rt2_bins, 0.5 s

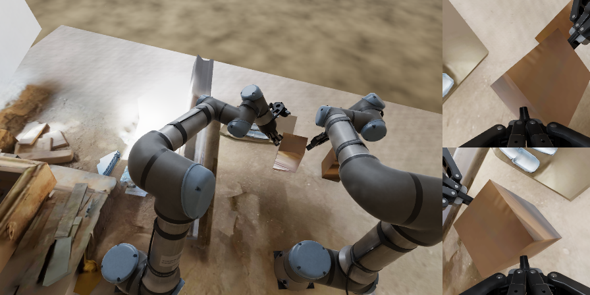R 463 -417 175, -6 53 -85, 47 -73 -49, 0. L 488 -277 173, -11 -48 -87, -82 -45 35, 0. Camera -151 9 1063, 57 -3 -82, -2 -100 3

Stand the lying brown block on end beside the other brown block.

0 132 119 119 127 128 131 255 131 119 119 128 127 131 254
